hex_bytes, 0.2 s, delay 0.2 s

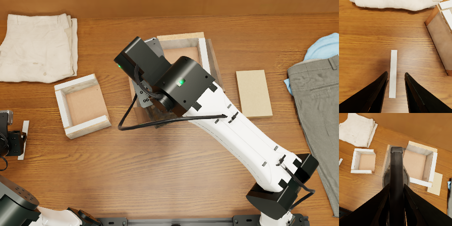R -36 609 304, -14 85 51, 93 -6 35, 26. L -476 852 241, 0 84 55, 100 -2 3, 36. Camera 907, -1 94 35, 100 1 0

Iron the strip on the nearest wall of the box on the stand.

7F87F881A7FB7F77F8FFF8008008008008008009EB
